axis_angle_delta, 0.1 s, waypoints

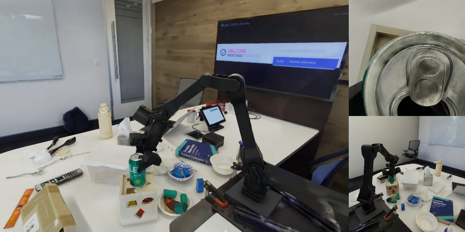R 353 240 218, 16 48 -86, 94 -34 -2, 60. Camera -179 566 636, 68 -65 -33, -68 -73 4

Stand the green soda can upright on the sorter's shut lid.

position: 0.0 -0.1 -0.5; rotation: -0.39 0.91 -0.11 0.3; gripper: 5.5
